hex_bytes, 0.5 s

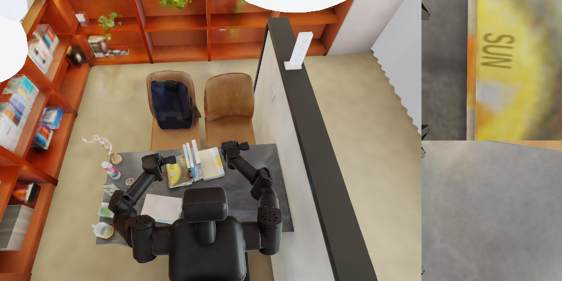R 87 1424 659, -1 100 5, 25 5 -97, 106. L -360 1423 562, 0 100 -1, 24 -1 -97, 106. Camera 1480, -2 87 49, 100 2 0

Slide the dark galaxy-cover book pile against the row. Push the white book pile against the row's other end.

done
